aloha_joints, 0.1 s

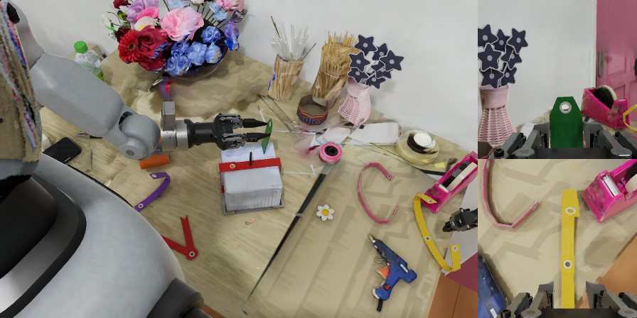R joints 46 33 -113 76 69 -36 -38, 529 -438 114, 18 15 -97, 64 -77 0, 31. L joints 165 40 -73 -103 -69 -43 -16, 513 25 176, 64 -76 -8, -77 -64 0, 34. Camera -14 -225 848, 50 31 -81, 52 -85 0
[2.883, 0.692, -1.279, -1.792, -1.209, -0.750, -0.274, 0.33, 0.802, 0.571, -1.979, 1.328, 1.206, -0.631, -0.658, 0.31]

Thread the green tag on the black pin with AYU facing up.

[2.876, 0.679, -1.270, -1.801, -1.209, -0.742, -0.258, 0.30, 0.802, 0.571, -1.979, 1.328, 1.206, -0.631, -0.658, 0.32]
